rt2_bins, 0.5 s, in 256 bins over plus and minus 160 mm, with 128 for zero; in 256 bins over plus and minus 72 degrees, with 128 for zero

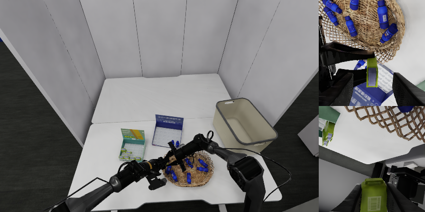R 287 11 165, -17 81 -57, -87 -39 -30, 29. L 255 43 207, 43 -44 -79, -10 85 -52, 48. Camera -90 43 994, 70 -1 -72, -5 -100 -3

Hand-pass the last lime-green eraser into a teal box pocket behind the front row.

0 128 128 128 128 128 128 255 134 121 116 129 128 127 131
